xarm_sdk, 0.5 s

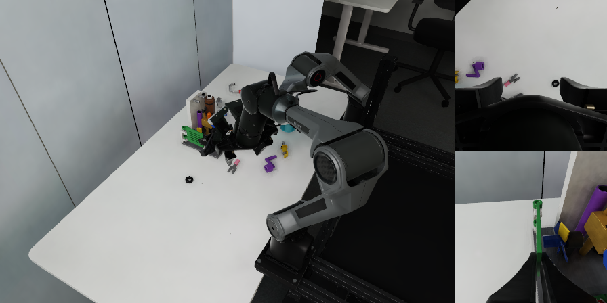R 423 32 59, 87 -5 -50, -6 -100 1, 4. L 185 189 237, 22 -13 -97, 53 85 0, 77. Camera -106 758 851, 37 -63 -69, -86 -51 0
right.set_servo_cartesian([423.3, 32.4, 59.1, 179.1, -60.2, -2.4])
right.set_gripper_position(32)
left.set_servo_cartesian([185.1, 188.7, 237.2, 179.9, 14.7, 147.9])
left.set_gripper_position(654)

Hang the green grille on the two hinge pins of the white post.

right.set_servo_cartesian([425.1, 28.2, 70.5, 179.8, -61.3, -3.2])
right.set_gripper_position(0)
left.set_servo_cartesian([185.0, 188.6, 237.5, 179.9, 14.8, 147.9])
